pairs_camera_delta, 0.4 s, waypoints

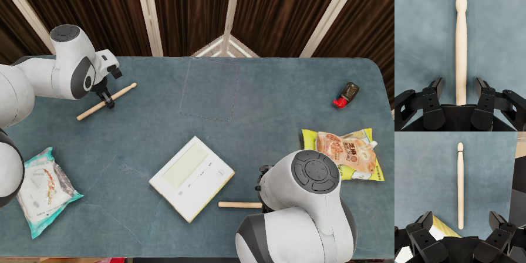R 170 177 696, -1 36 93, -3 93 -36, 85. L -323 -116 948, -1 38 93, 60 74 -30, 50. Camera 858, 1 -37 -93

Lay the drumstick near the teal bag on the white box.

R: position x=-1 y=+0 z=+2 rotation rx=-0.4 ry=-0.1 rz=+0.2 grip=-1 | L: position x=+0 y=+2 z=-3 rotation rx=+0.0 ry=+0.1 rz=+0.1 grip=-1
